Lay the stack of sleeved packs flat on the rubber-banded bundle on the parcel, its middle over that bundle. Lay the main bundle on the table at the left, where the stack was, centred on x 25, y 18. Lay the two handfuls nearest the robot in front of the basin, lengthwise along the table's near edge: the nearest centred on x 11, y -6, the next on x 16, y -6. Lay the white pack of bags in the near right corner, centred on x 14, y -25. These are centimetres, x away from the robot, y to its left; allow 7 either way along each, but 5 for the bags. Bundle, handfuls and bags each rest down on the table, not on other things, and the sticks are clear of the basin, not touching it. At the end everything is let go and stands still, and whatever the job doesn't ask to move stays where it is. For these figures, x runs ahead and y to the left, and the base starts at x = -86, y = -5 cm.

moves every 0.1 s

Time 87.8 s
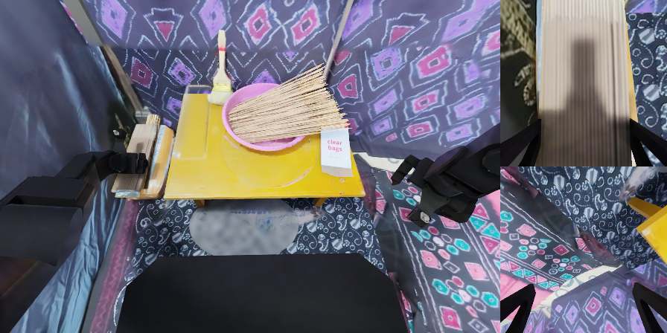C560 R598620300512598513427500569099e641537256 L399668351500587549600501499084e411580266

L512504505
L512502505
L512499506
L512499506500503500500
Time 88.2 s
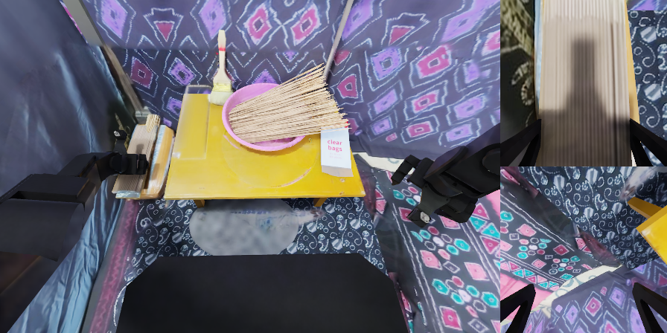C560 R598620300512598513427500569099e641537256 L399669350500587549600501499084e412579268

L512499506501503499500
L512499506
L511499506
L511499505
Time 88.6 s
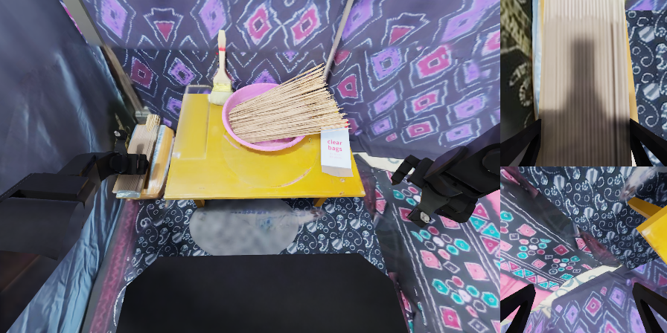C560 R598620300512598513427500569099e641537256 L399669350501587549600500498084e412579268

L510499505
L511499506
L511500505
L511499506
L511499505
L513493505
L514487505
